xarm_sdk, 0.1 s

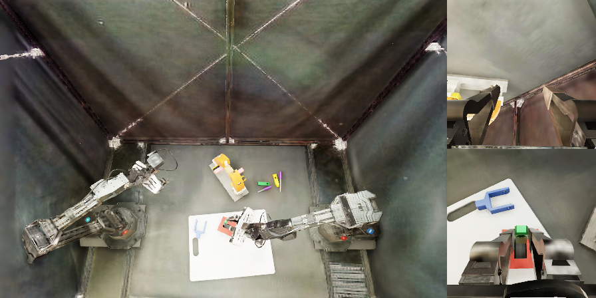R -3 1 124, 27 59 -76, 91 -42 0, 16. L 182 285 173, 41 -41 -82, 71 70 0, 56. Camera -210 14 1247, 44 1 -90, 1 -100 0
right.set_servo_cartesian([-2.6, 0.9, 124.1, -179.9, -40.8, 65.1])
right.set_gripper_position(236)
left.set_servo_cartesian([182.4, 284.8, 172.9, -179.9, 35.4, 134.8])
left.set_gripper_position(831)

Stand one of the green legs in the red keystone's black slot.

right.set_servo_cartesian([-4.3, 1.6, 119.3, -180.1, -40.6, 65.8])
right.set_gripper_position(137)
left.set_servo_cartesian([182.3, 284.8, 173.0, -179.9, 35.4, 134.8])
left.set_gripper_position(850)
